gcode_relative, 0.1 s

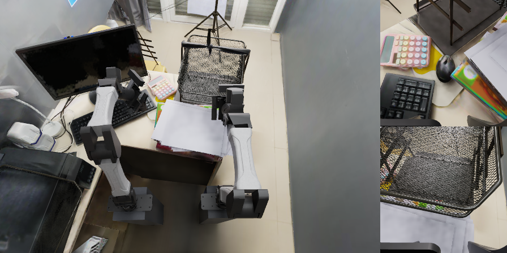R 334 -213 217, 73 0 -68, 0 -100 0, 74. L 438 175 137, 35 -56 -75, -79 -60 8, 73. Camera -121 -48 984, 46 -2 -89, -2 -100 1

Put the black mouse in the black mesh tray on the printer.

T2 G91 G1 X8.3 Y-4.2 Z-10.1 A-3.2 B-1.3 C-3.6 S73.1
